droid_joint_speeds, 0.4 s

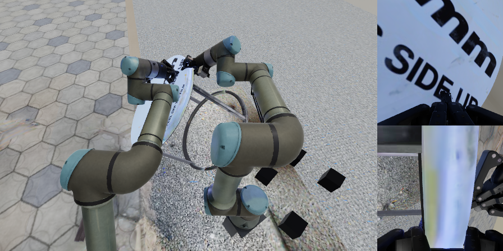R joints 55 -89 95 -127 -51 15, 658 -341 729, 68 31 -67, 35 66 66, 47. L joints 52 -55 62 -148 -121 60, 685 -292 720, 22 -82 -53, 85 -11 52, 1. Camera -69 118 1321, 53 -34 -77, -54 -84 0

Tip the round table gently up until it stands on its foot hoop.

[-0.01, 0.00, 0.00, 0.02, 0.00, -0.02, 0.63, -0.01, 0.00, 0.00, -0.01, 0.01, -0.01, 1.00]
